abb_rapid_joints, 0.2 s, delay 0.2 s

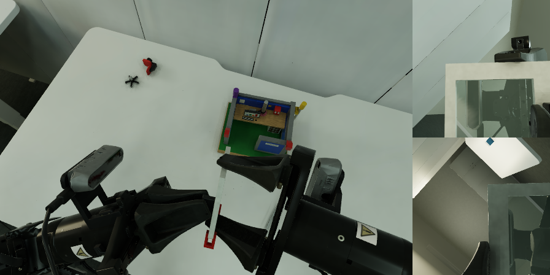R joints 26 74 -64 75 53 46, 230 -1 422, 15 96 -24, -71 -7 -71, 78. L joints -44 66 -27 19 -57 -65, 207 24 435, 45 -82 34, -70 -9 71, 13. Camera 164 -1 733, 38 13 -92, 31 -95 0
T_ROB_R: MoveAbsJ [25.8,73.9,-63.7,75.3,52.9,45.9], vmax, fine, tool0;
T_ROB_R: g_MoveTo 77.5;
T_ROB_L: MoveAbsJ [-44.3,66.0,-27.4,19.1,-57.1,-64.6], vmax, fine, tool0;
T_ROB_L: g_MoveTo 13.4;

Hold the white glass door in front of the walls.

T_ROB_R: MoveAbsJ [25.7,73.9,-63.7,75.2,52.9,45.9], vmax, fine, tool0;
T_ROB_R: g_MoveTo 42.5;
T_ROB_L: MoveAbsJ [-44.4,66.0,-27.6,19.1,-57.1,-64.6], vmax, fine, tool0;
T_ROB_L: g_MoveTo 0.0;
